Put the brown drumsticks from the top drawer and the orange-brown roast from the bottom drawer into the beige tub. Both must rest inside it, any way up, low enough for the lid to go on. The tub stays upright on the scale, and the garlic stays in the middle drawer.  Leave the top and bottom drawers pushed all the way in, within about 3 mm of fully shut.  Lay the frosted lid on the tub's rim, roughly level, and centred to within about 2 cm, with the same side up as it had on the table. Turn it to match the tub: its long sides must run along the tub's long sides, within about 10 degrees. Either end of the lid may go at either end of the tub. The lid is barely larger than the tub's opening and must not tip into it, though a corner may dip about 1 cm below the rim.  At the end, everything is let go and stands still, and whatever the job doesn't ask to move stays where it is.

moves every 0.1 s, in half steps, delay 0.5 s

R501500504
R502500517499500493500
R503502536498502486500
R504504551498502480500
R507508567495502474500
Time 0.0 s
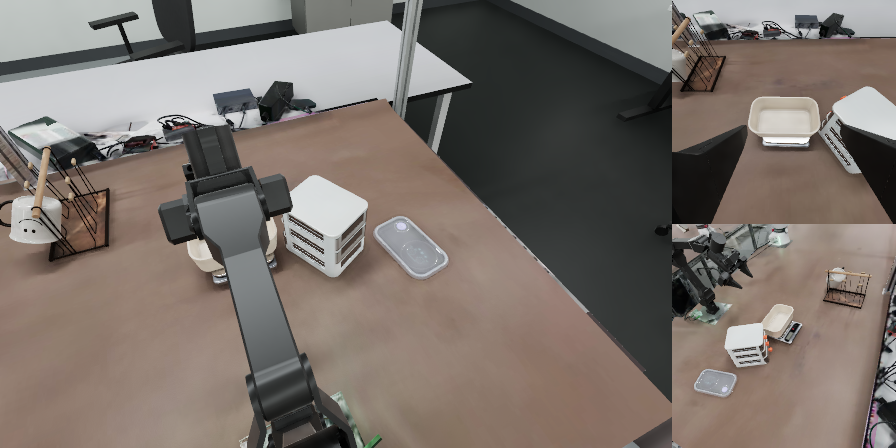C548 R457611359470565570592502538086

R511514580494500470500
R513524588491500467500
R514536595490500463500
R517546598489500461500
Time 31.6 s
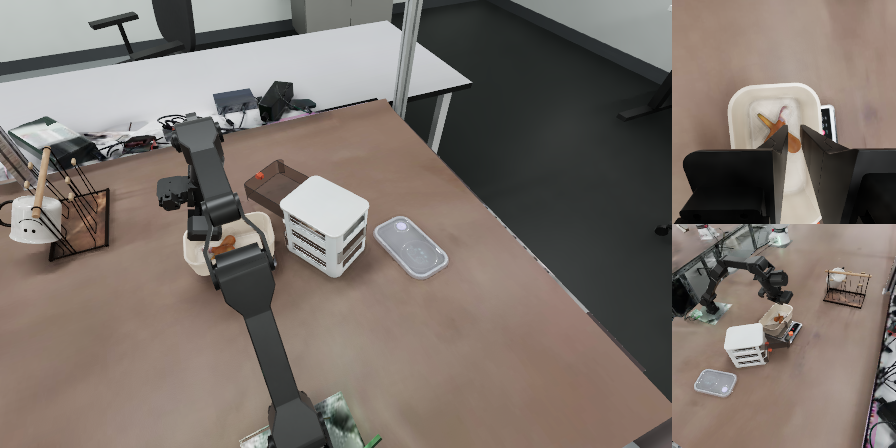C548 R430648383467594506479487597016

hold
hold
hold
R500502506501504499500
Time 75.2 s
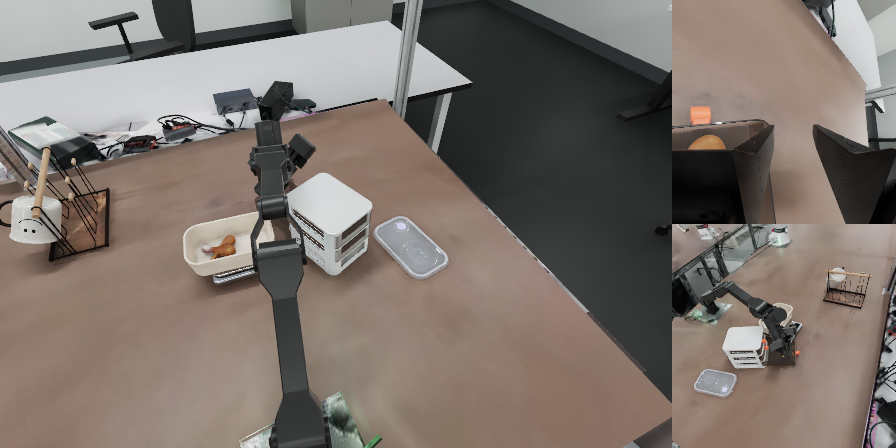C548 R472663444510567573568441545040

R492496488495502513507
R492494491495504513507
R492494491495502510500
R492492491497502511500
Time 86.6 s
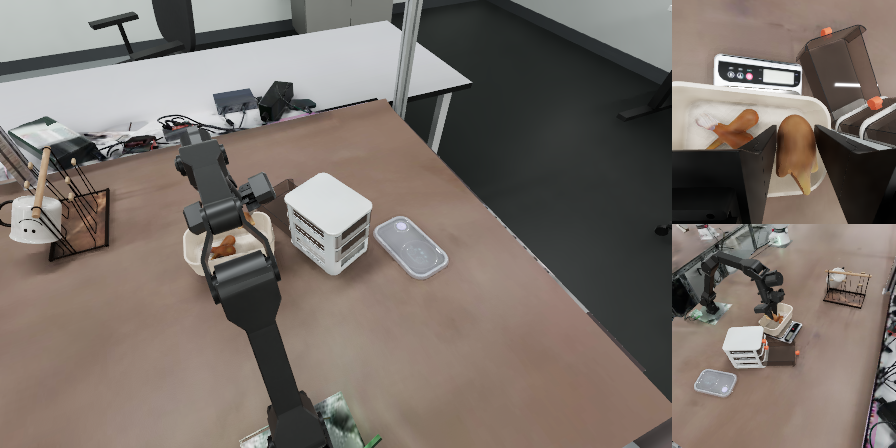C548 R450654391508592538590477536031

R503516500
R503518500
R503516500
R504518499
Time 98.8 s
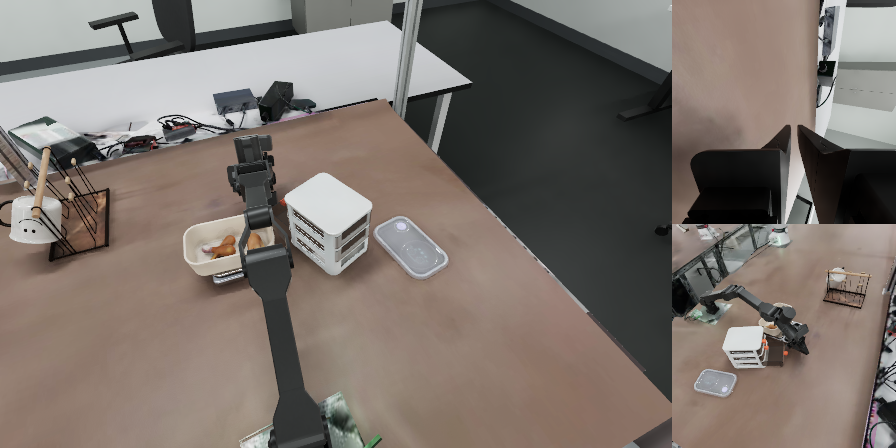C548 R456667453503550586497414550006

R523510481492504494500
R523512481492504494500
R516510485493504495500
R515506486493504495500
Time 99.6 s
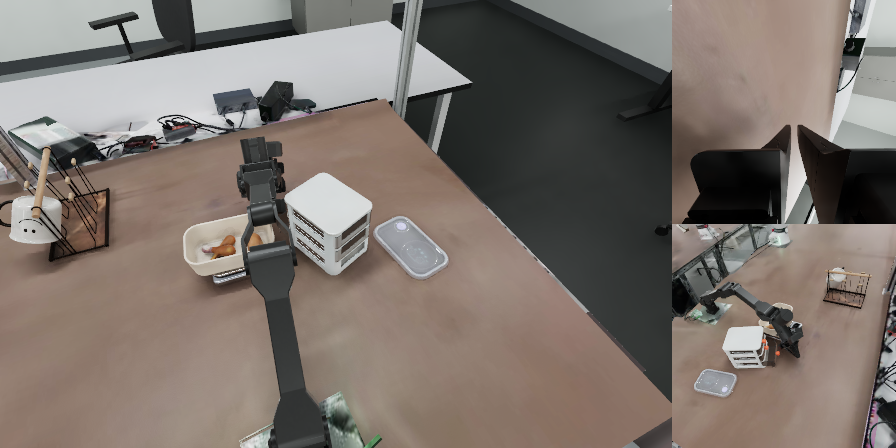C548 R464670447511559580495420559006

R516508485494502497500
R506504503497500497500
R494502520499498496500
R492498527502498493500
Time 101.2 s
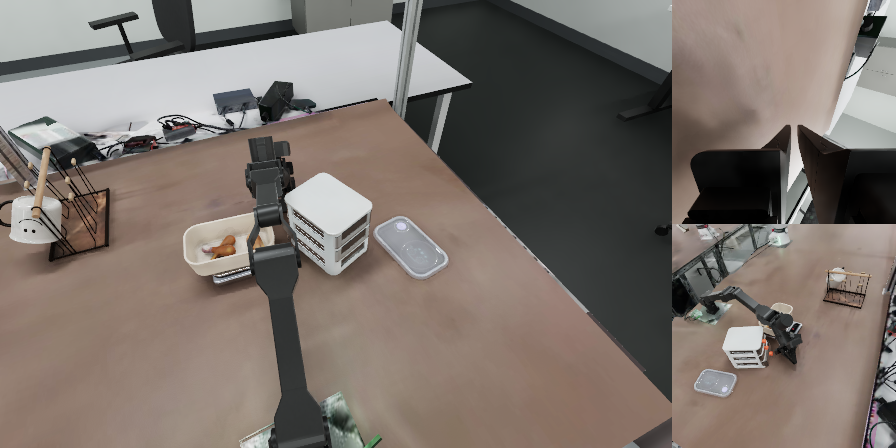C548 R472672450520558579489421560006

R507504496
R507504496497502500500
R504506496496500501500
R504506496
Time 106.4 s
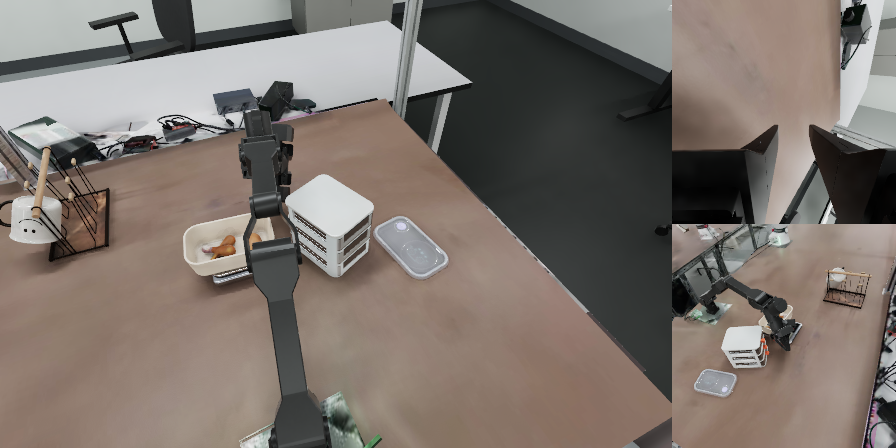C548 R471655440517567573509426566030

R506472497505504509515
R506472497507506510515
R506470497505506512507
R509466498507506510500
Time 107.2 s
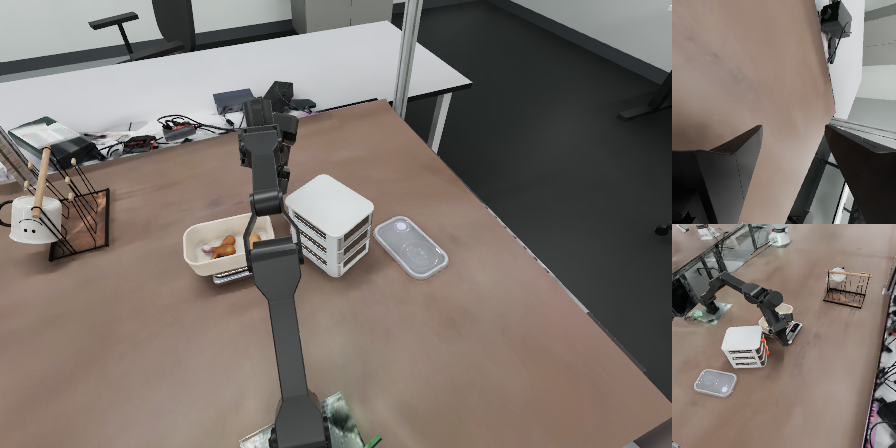C548 R473644439515564575523424561054

R506466497507506510506
R509464498508506512500
R506466497508506512500
R503478497504502507500
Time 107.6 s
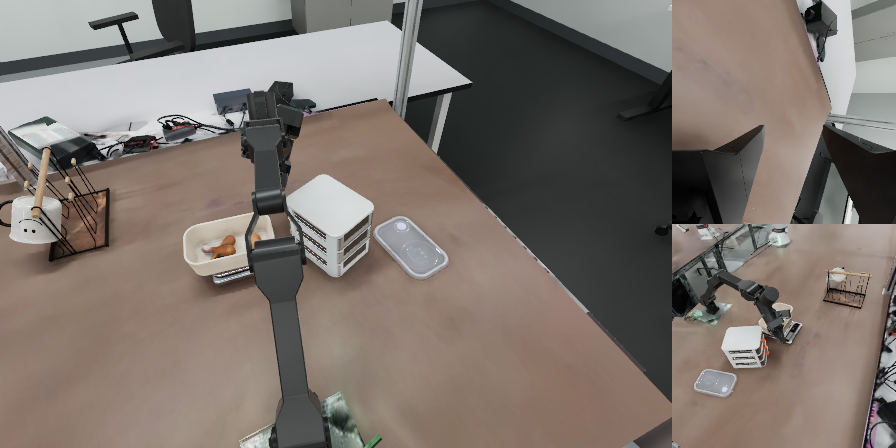C548 R474641439514563577528423558064

R501488499
R497496500
hold
R500496500
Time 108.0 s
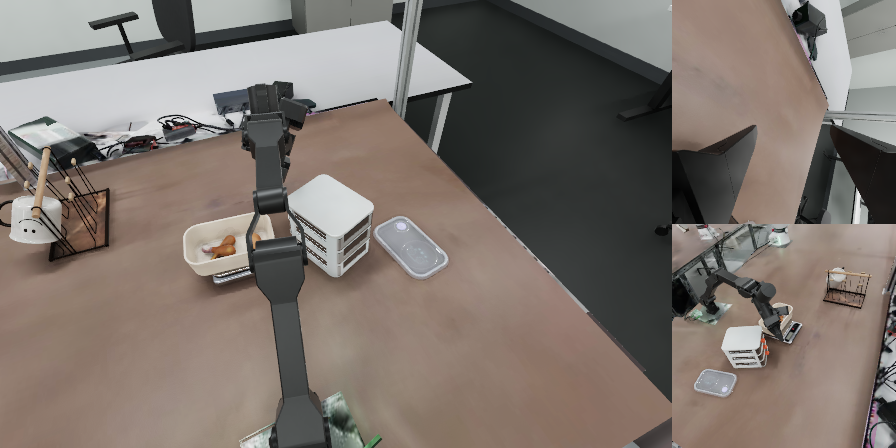C548 R476635439513560579536423553068

R500496500
R500496500
R499494501
hold
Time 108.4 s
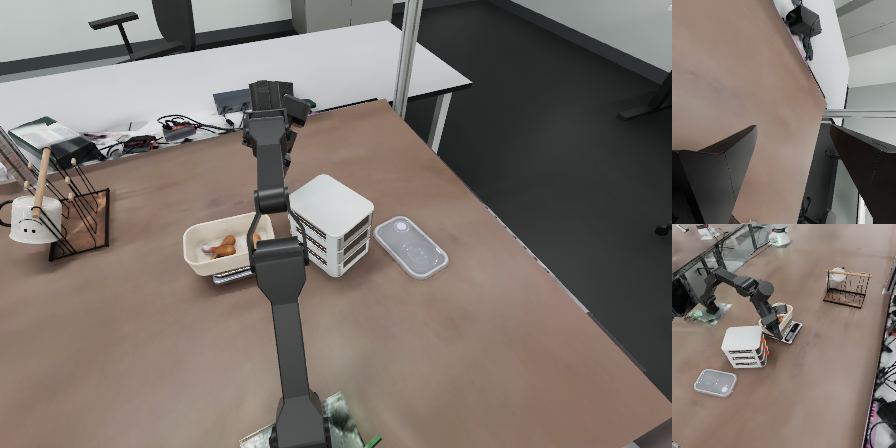C548 R476634439512560579538424552068

hold
hold
hold
hold
hold
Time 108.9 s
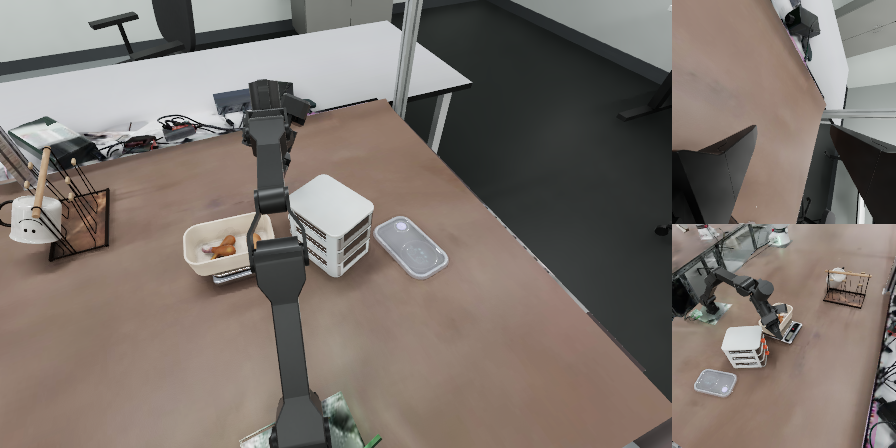C548 R476632439512560579538423552068

R519502497497502503500
R576502488491506508500
R644502471487510515500
R698500446483516523500
R714502417480520529500
R700498395483520532500
R670494390489518532500
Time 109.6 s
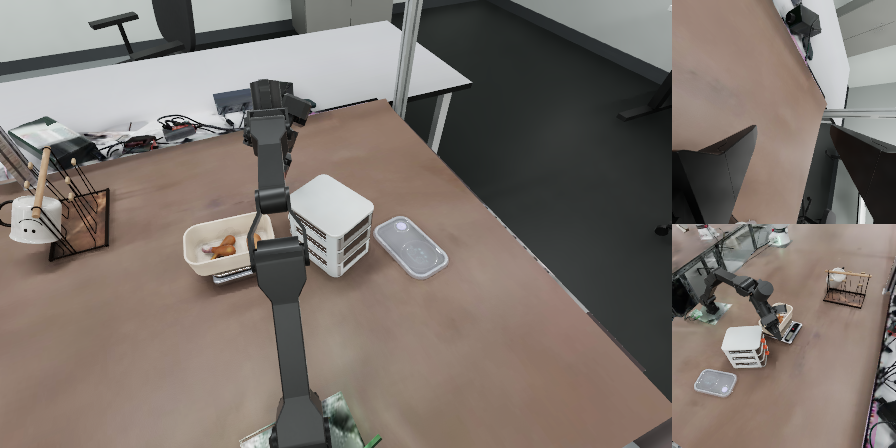C548 R485633437512563576542427554068

R626492403493514528500
R572494436498510518500
R525496474500504508500
R502498496
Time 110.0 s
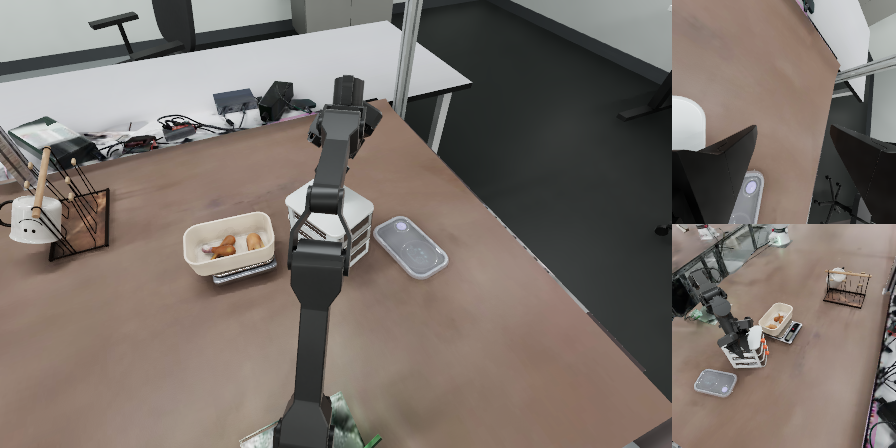C548 R526632420508574567564444553068

R499498501
hold
hold
R502530493494500505500
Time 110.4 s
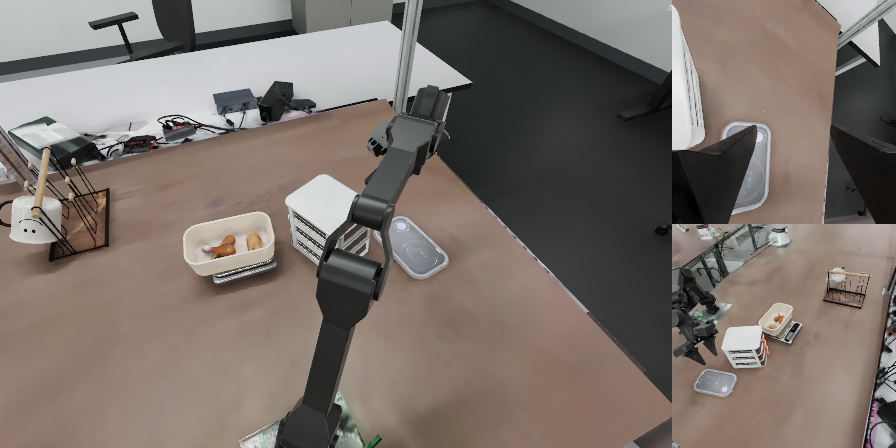C548 R540631409504576565572453550068

R506600468476502522500
R507674434459504541500
R500706405451508553500
R487682398455510552500
R485616424472508537500
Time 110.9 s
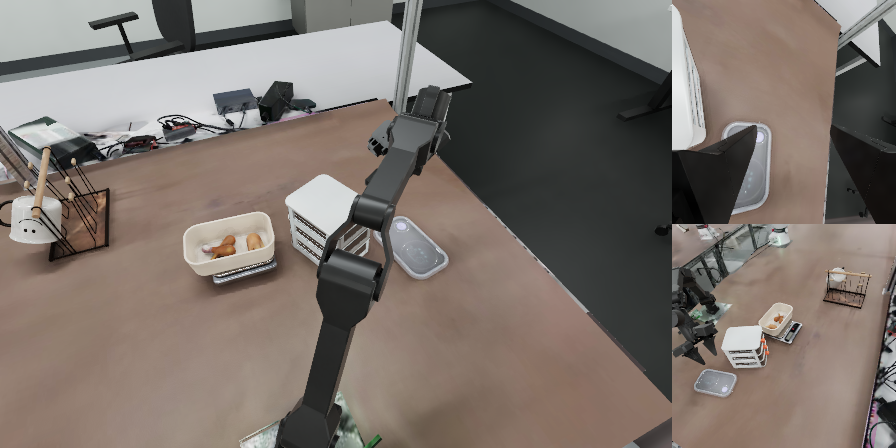C548 R540635408501577563574456552068

R491544467488504516500
R497506494
hold
hold
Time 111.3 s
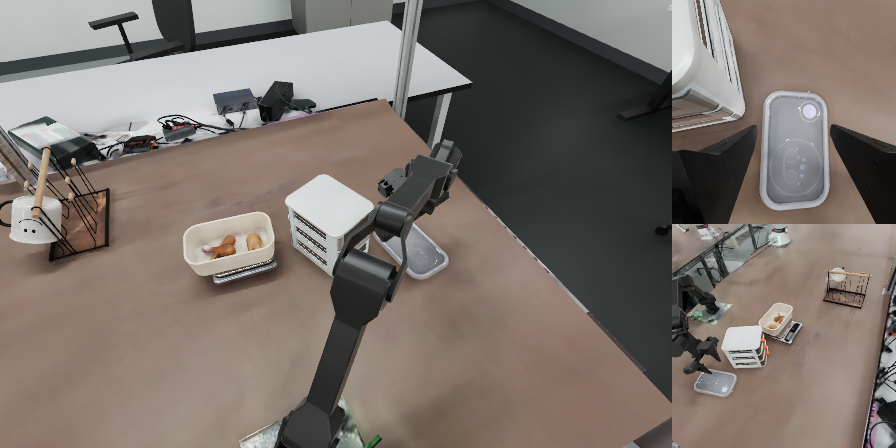C548 R539667391479589540584495554068

hold
R501506501500500497495
R503514503497500497495
R503518503497498497490
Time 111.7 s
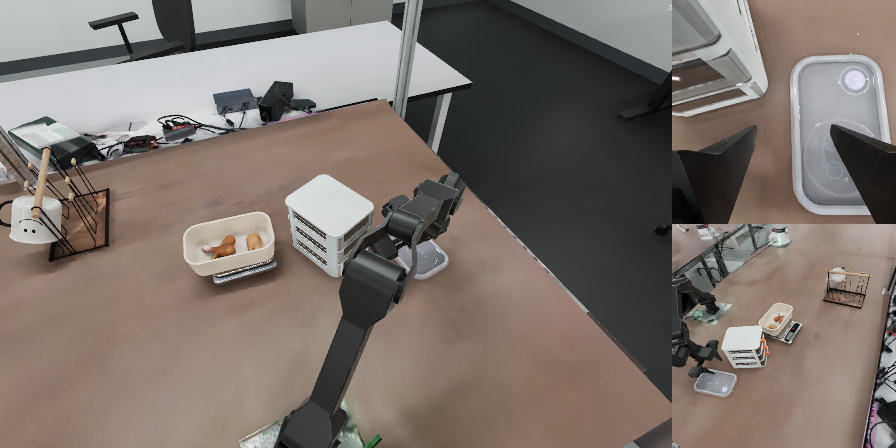C548 R538673387473589536585504553068

R503516503499498499491
R503512503499500499495
R501512501499500499493
R503512500499500499490
R501512501499498499494
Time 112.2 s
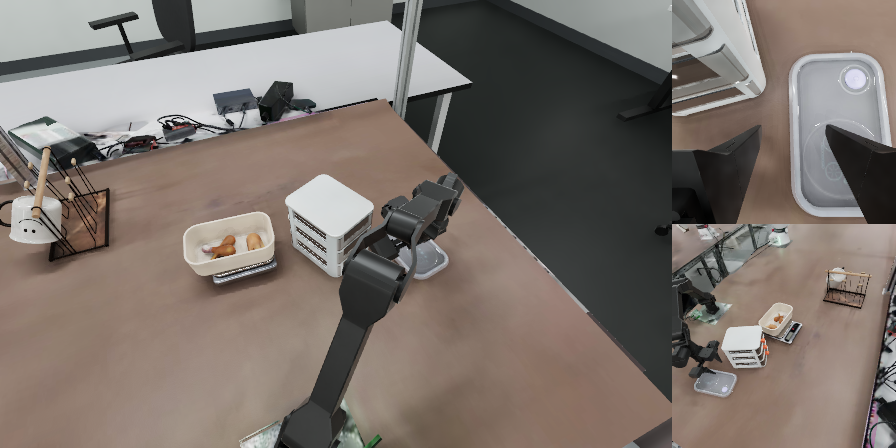C548 R538675388474590535585503553054

R501510501499498499505
R500510500500500500490
R501510501500500500494
R500512500500500500492
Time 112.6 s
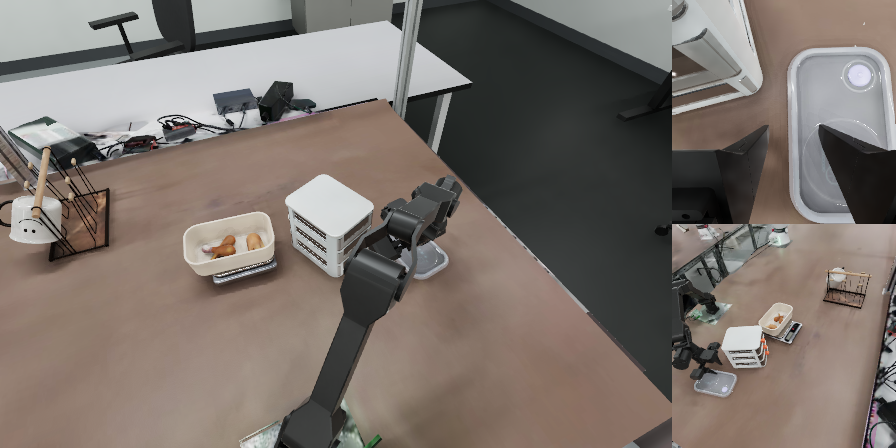C548 R539677388475590535585503553040

R500508503
R501508499
R500506500500500500495
R500508500500500500495
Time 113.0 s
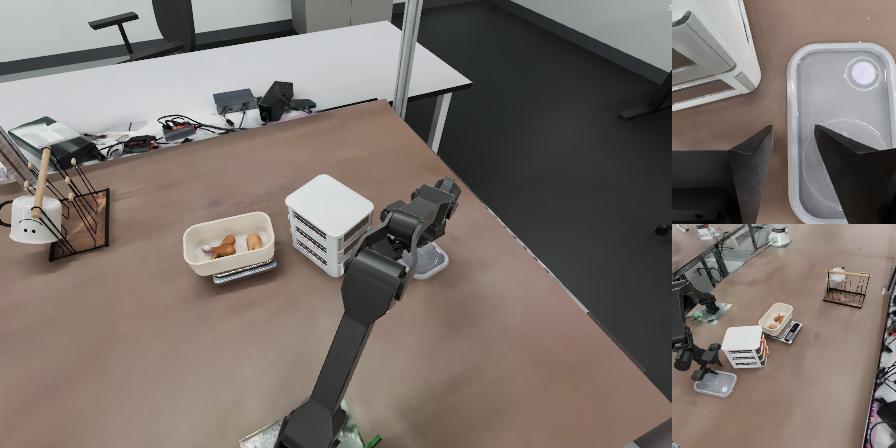C548 R539679388475591534584503554028

R500510500500500500494
R500512500
R500508500
R499504499
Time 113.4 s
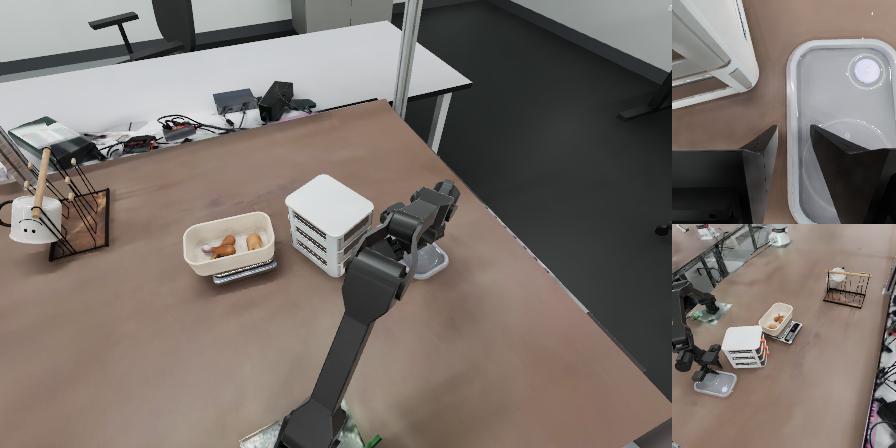C548 R539680388475591534584503554025

R499504499
R499504499
R499504499
R499504499
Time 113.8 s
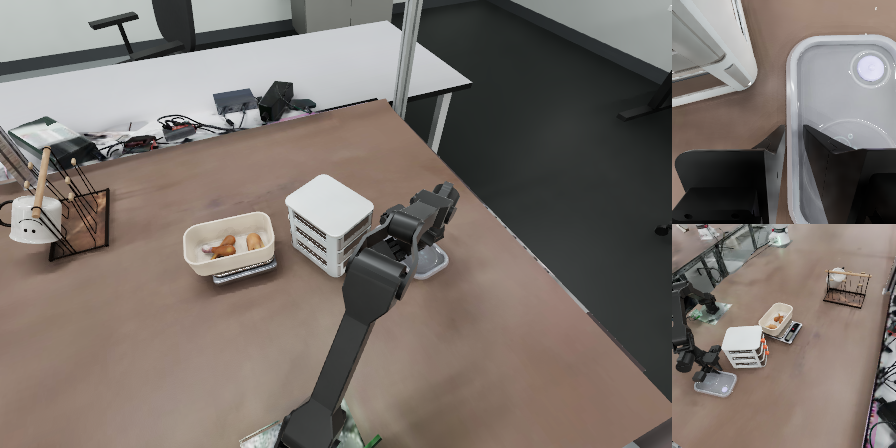C548 R539681388476591535584502554020

R500504500
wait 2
R500502500
R500504500
R499506499500500500495
R500506500500500500495
R499506499500500500493
R499504499500500500495
R499504499497500500495
R499504499497500500495
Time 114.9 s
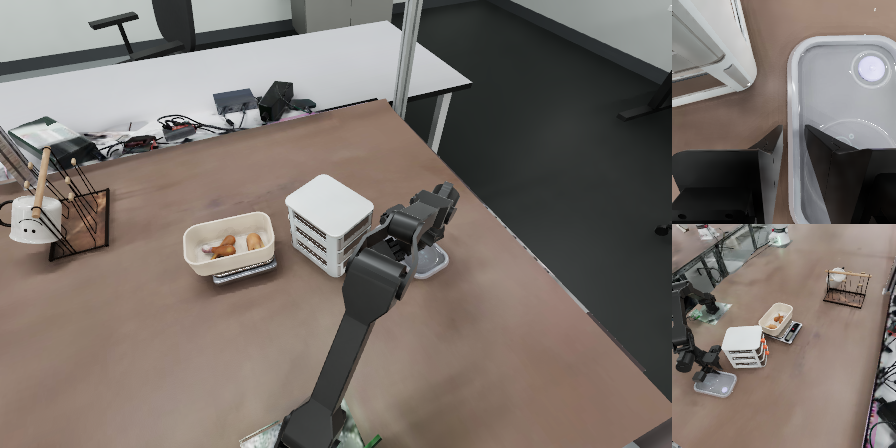C548 R539681389476590536584501554015

R497504500500498500495
R499506499
R499504499
R499504499
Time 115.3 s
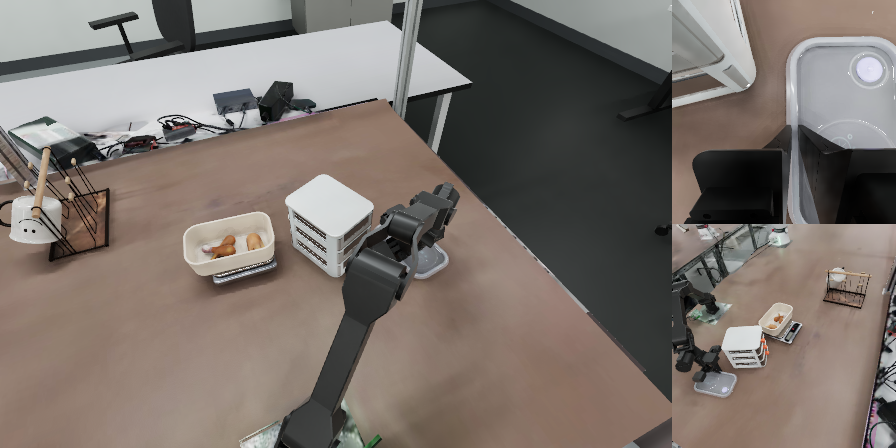C548 R539681389476590536584502554005

R499506499497500500506
R499504499
hold
R499504499
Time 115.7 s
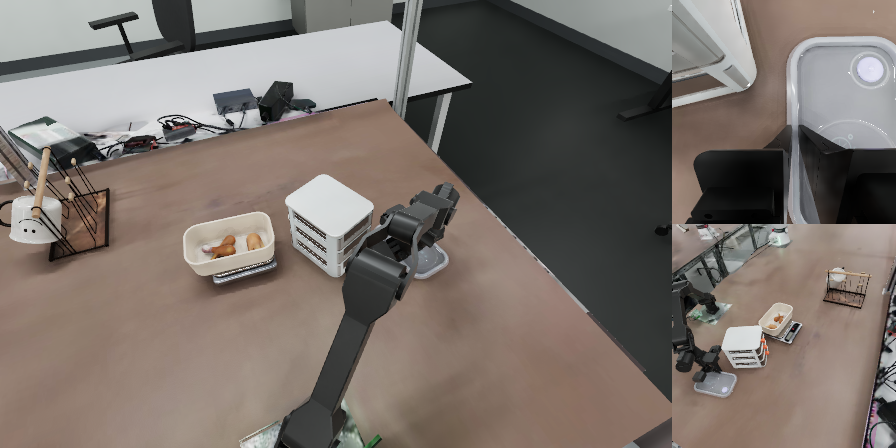C548 R539681388476590536584501554005

R499504499
R499504499
R499504499
R499504499
R499504499
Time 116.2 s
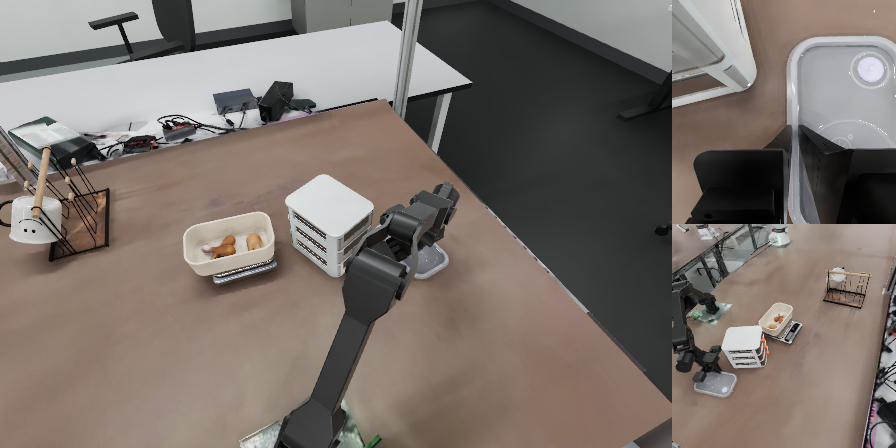C548 R539681388476590535584502554004

R499504499
hold
R499504499
R499504499
R499498499
R499494499
R500490500
R499486501
R500476500
R503470500
R504462502
R504466502
R501480501
R500490503
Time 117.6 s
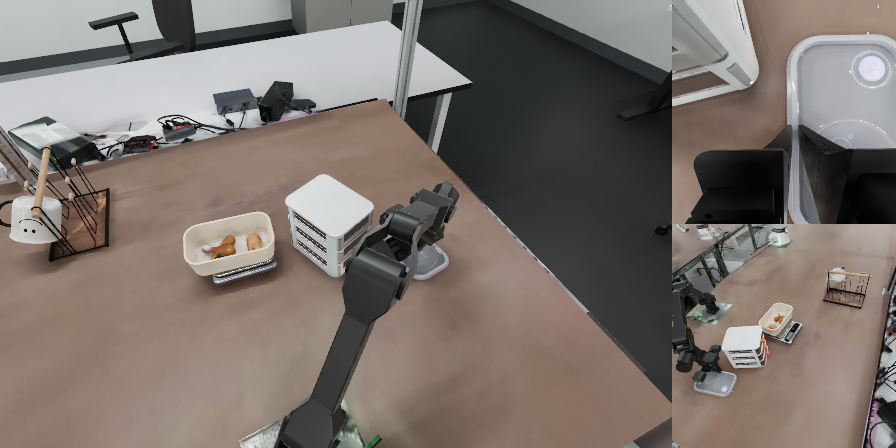C548 R539681388475591533584503554004

R500494503
R501494504
R503494503
R500494503
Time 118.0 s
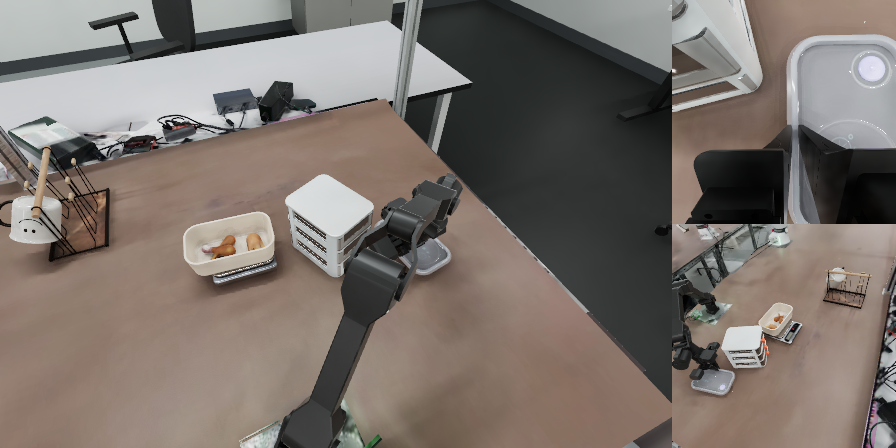C548 R539675387476591533584503554004

hold
hold
hold
hold
R500488500
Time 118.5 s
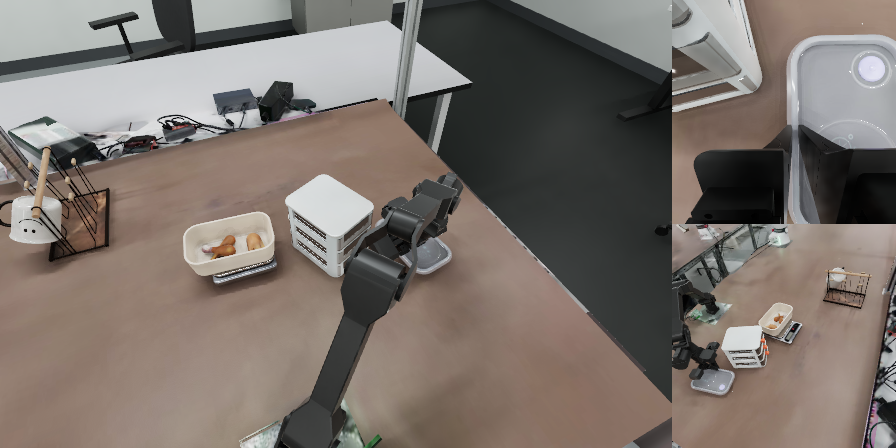C548 R539675388476591533584503554004

R503476500503500500500
R501468501
R500468500504500499500
R501468499
R501470499
R500474500501500499500
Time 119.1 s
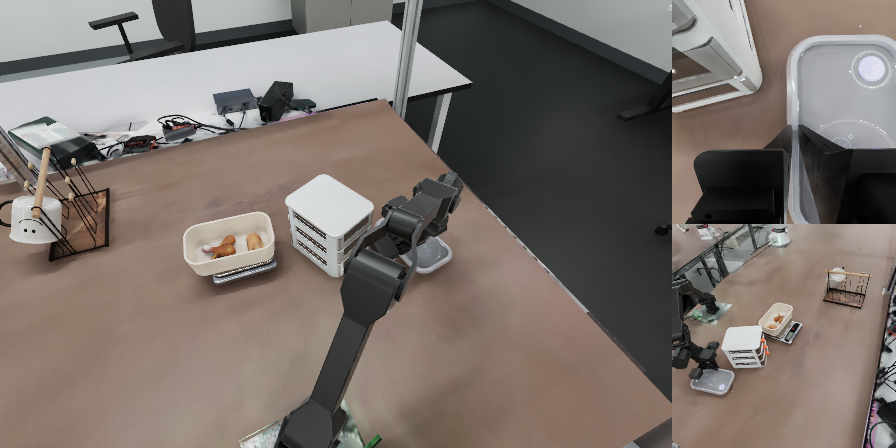C548 R539673388476591534584502554004

R500472500
R500472500504500499500
R500468500
R500470500
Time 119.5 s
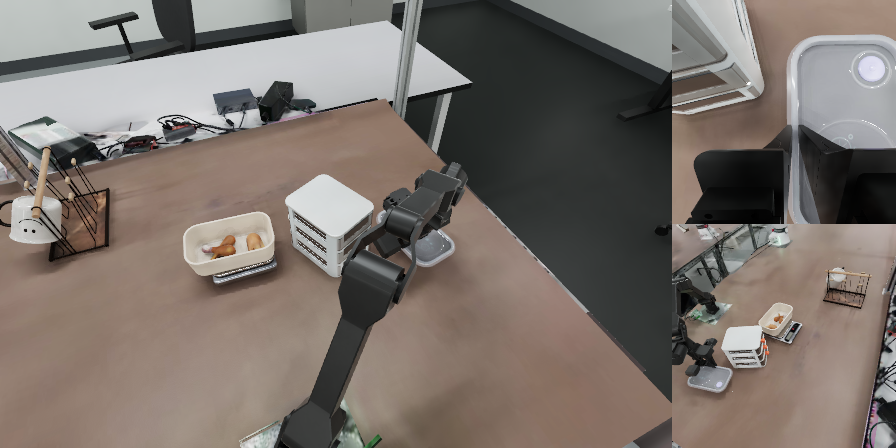C548 R540667388476590536584501554004

R503468500501500499500
R501468501
R501472501503500497500
R501474499
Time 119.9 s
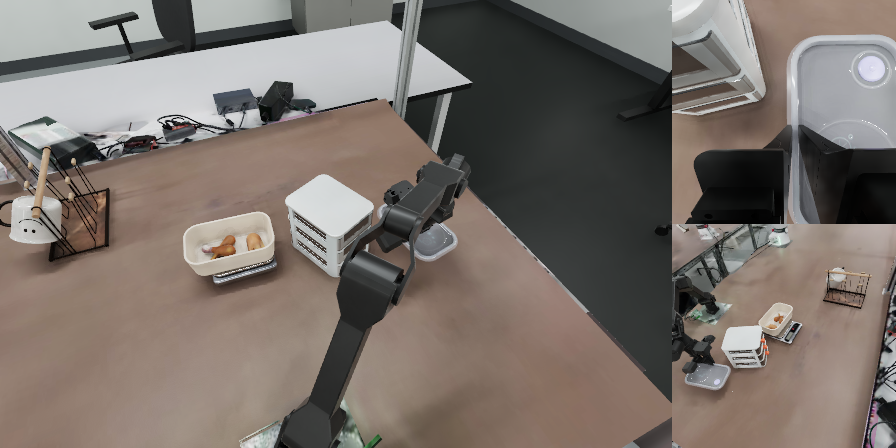C548 R540660388477590538584499554004

R500474497503500500500
R501470499
R500468500504500499500
R501468501
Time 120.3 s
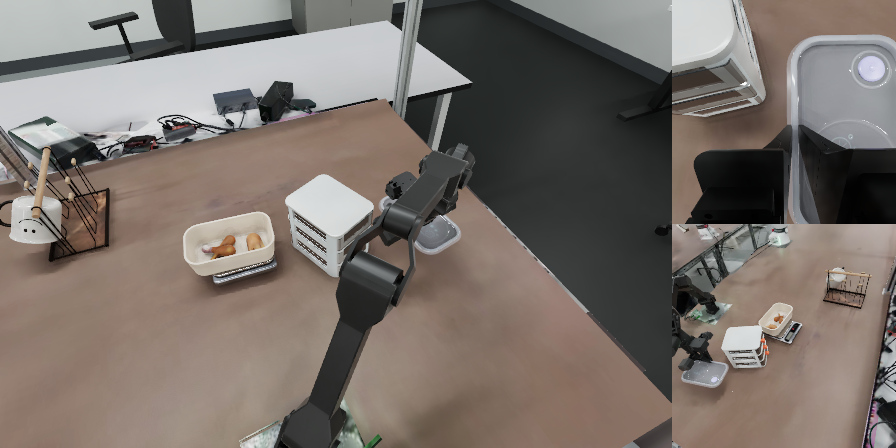C548 R540655388478590539584498554004

R503472500
R500474500501500499500
R500476500
R500472500503500497500
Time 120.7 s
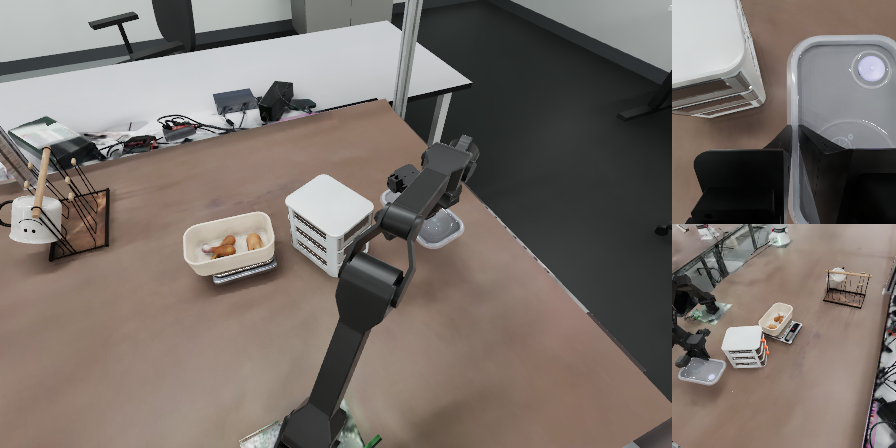C548 R541649388478589541584496554004

R501468499
R503470497
R501468499503500500500
R500470500
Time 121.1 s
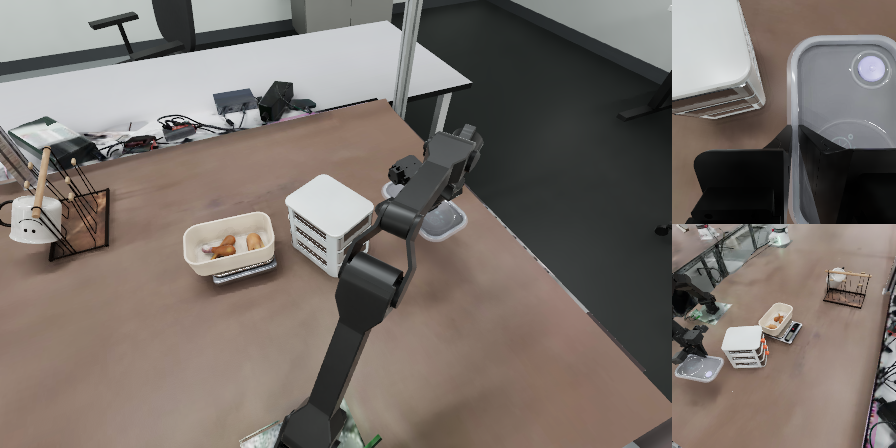C548 R541644388479589541584495554004

R501474501504500499500
R500486500
R500496500
hold
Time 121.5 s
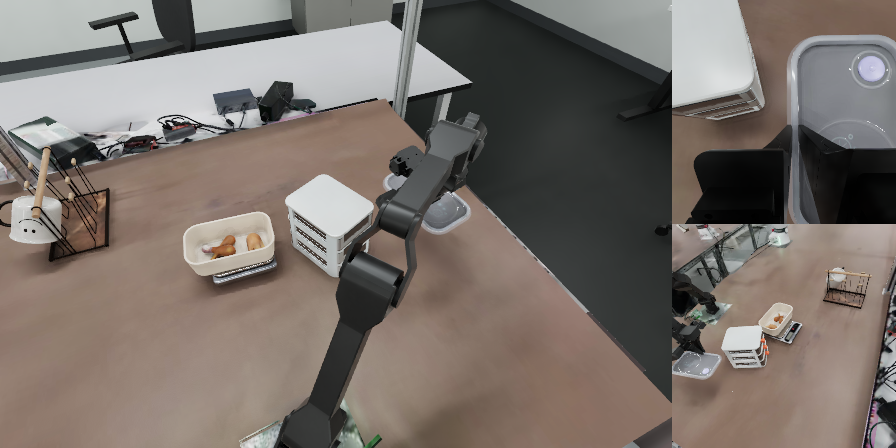C548 R541637388480588543584493554004

hold
hold
hold
R486500505499496499500
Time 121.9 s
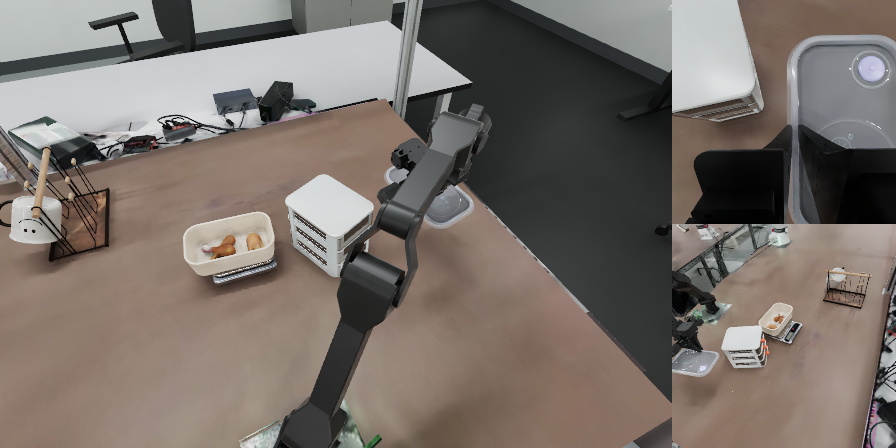C548 R541635388480587544584492553004

R447502513499482499500
R393502522497462497500
R340504524496444496500
R303502513497432494500
R279504496497424494500
R269506473497420494500
R273506451500418494500
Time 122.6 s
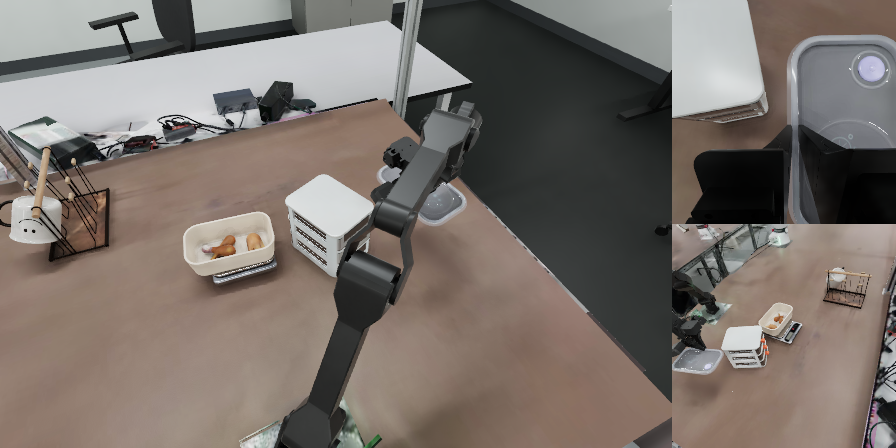C548 R527635391474588539574492567004

R291504432500420494500
R319502422500426497500
R355502422500438497500
R395502433500454497500
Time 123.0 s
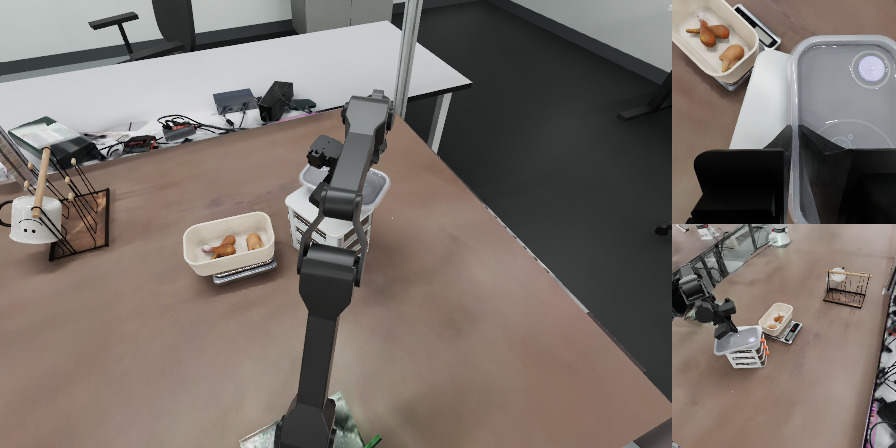C548 R483636389461590520529491595004

R438502456499472499500
R478500482500488500500
hold
hold
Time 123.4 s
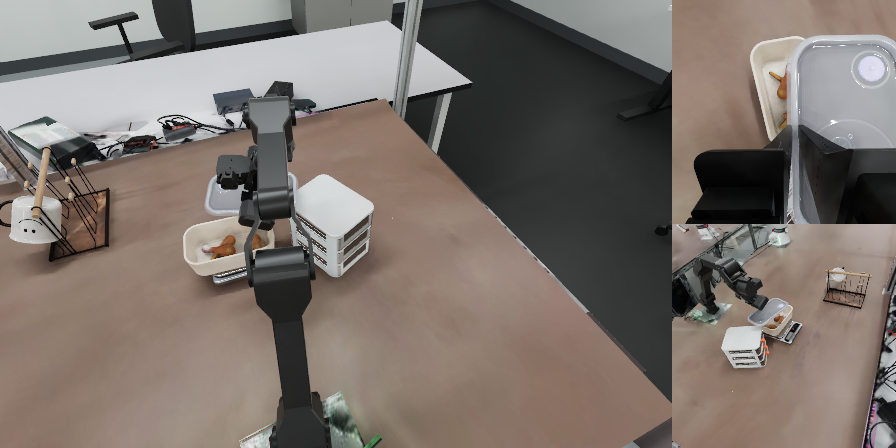C548 R451636376457590502484490598004

hold
hold
hold
R500512500499500499500
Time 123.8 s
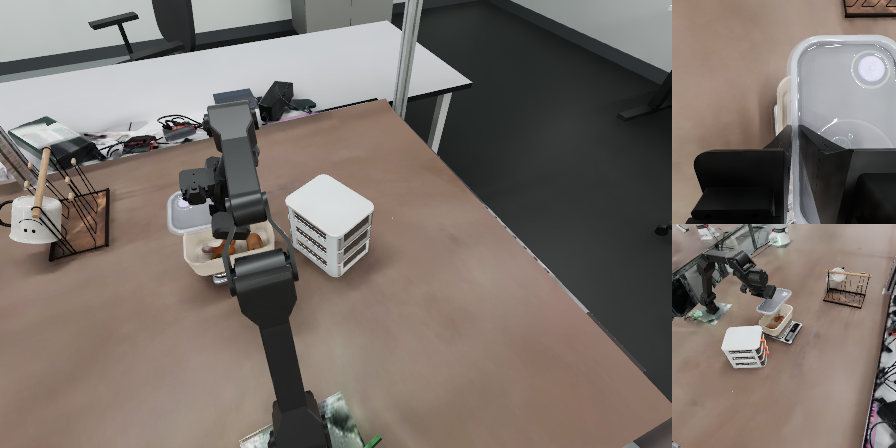C548 R444636371458591497472491596004

R501524499496500498500
R501530499494500497500
R500530500
R501530501496500498500
R503526500
R503524500496500498500
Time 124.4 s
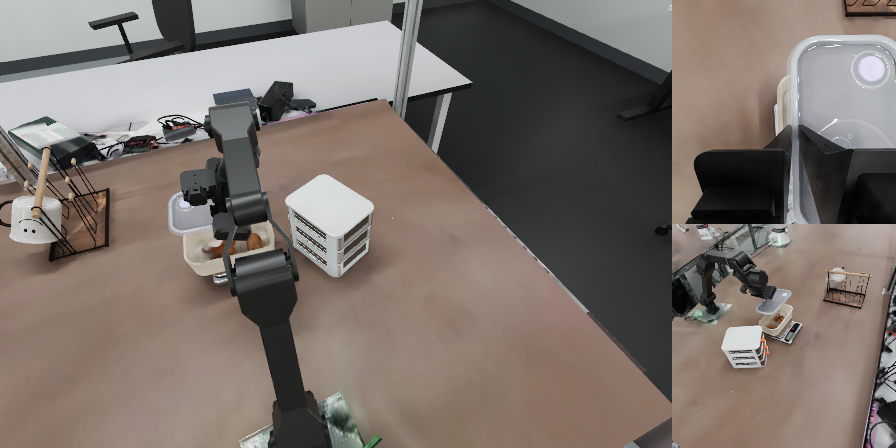C548 R444639371458591495472492596004

R501524499
R500524500497500497500
R500522500
R500518500496500498500
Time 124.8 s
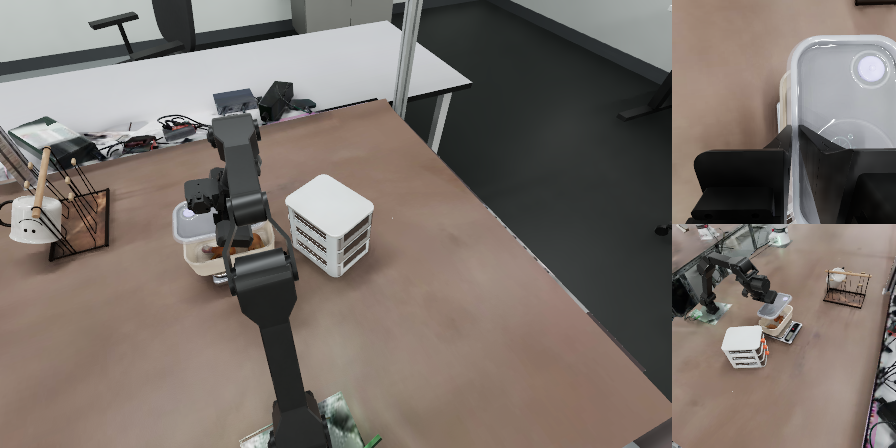C548 R444644371459591493472495596004

R501516499
R503516500
R501514499
R500512500499500499500
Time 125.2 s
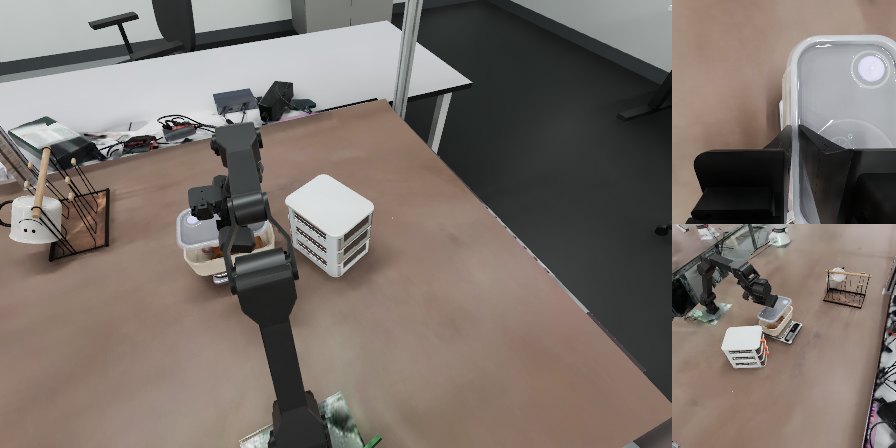C548 R444649371461591491472497596004

R500508500
R501508501
R501510501499500499500
R500510500
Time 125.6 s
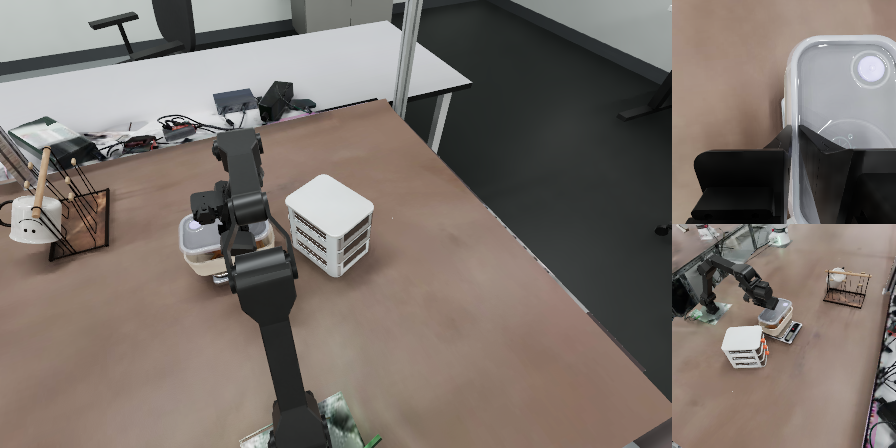C548 R445652370461591490472499596004

R500506500
R500508500
R501508501
R501508501
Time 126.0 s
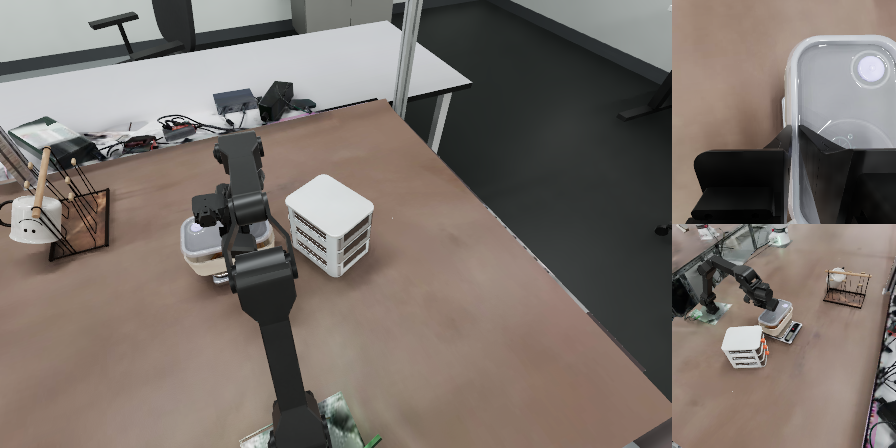C548 R445653370462592489472500596004

R500508500
R501508499
R500508500
R500510500
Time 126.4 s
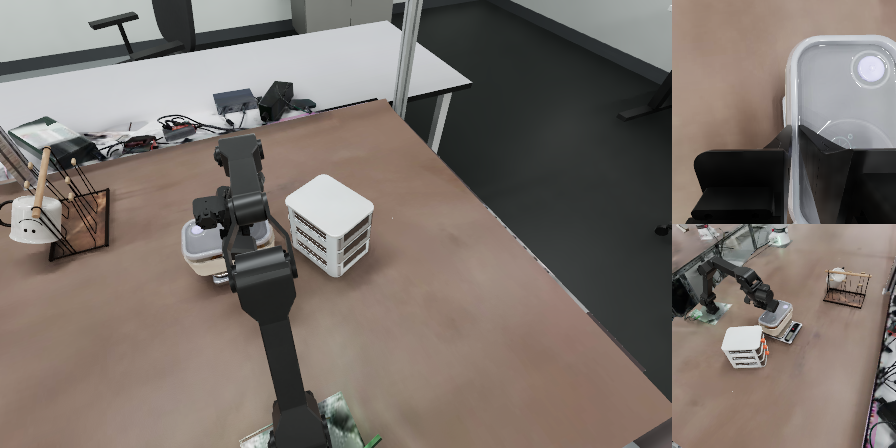C548 R445655370462592489472500596004

R500506500
R503504500
hold
hold
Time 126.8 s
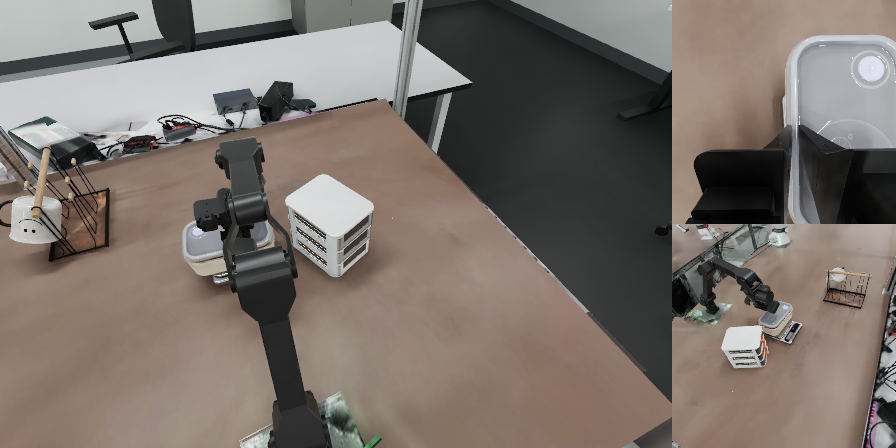C548 R445656370462592488472500596004

hold
hold
hold
hold
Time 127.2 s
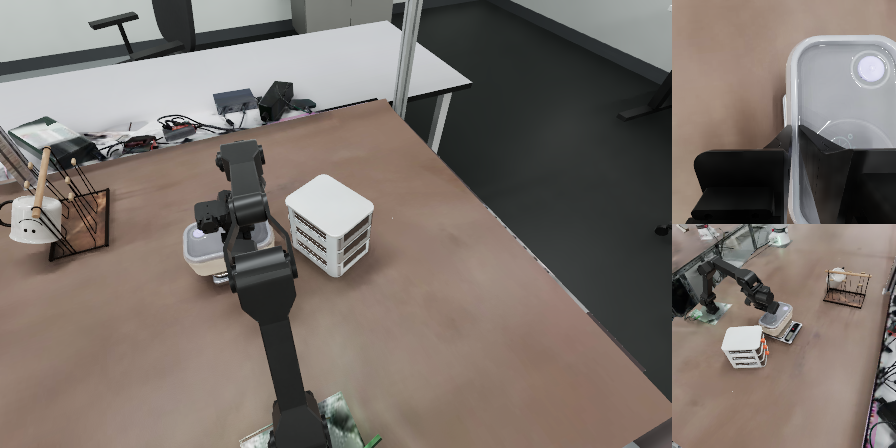C548 R445657370462592488472500596004

hold
hold
hold
R499502499
R500506503
R500506500497500500516
R500502500497500500516
R499500501500500500510
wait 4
R500486500500500500512
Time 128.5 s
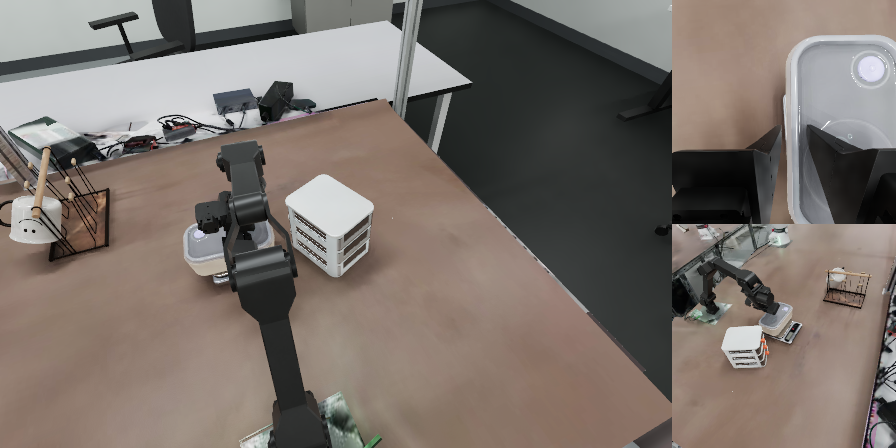C548 R445658370462592488472501596018

R500474500500500500512
R500476500
R501478499500500500516
R503474497500500500519
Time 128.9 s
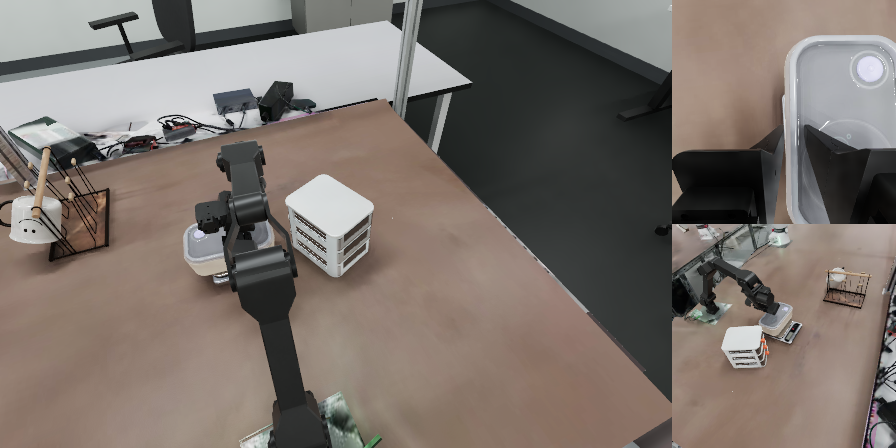C548 R445658370462592488472501596019

R500476497501500501509
R502478496500500500516
R502476496500500500519
R502476496500500500508
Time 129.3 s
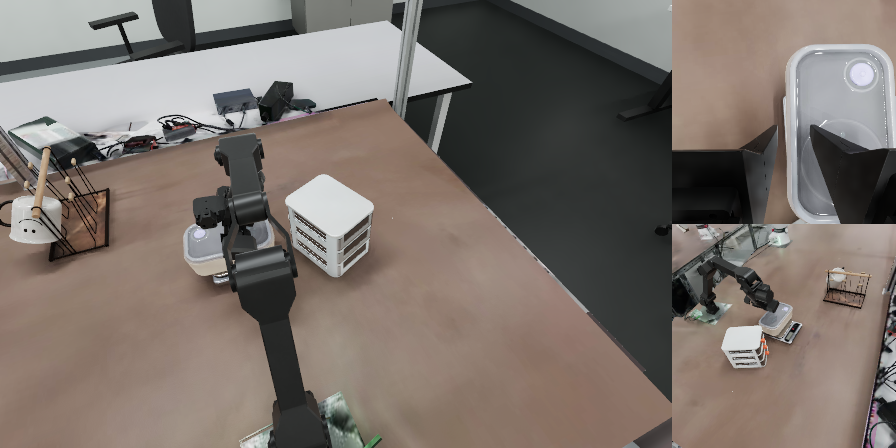C548 R445653371462592488472501596040

R503478494500500500516
R503474497501500499520
R503478497500500500509
R501488499
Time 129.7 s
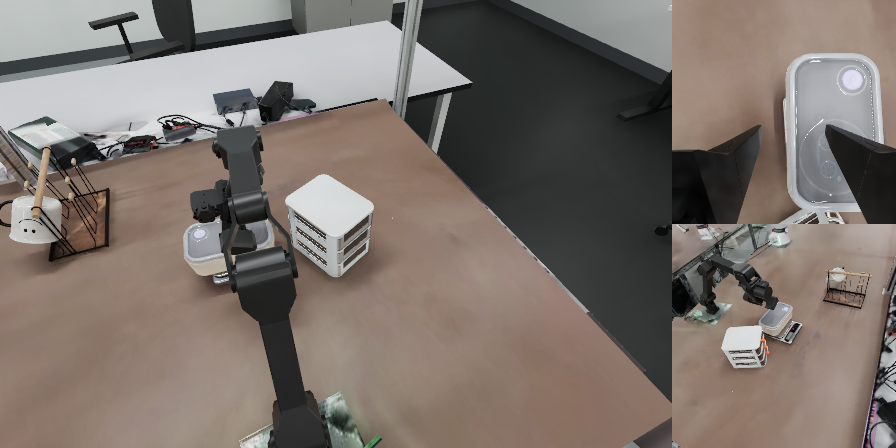C548 R445648370462592488472501596070

hold
hold
hold
hold
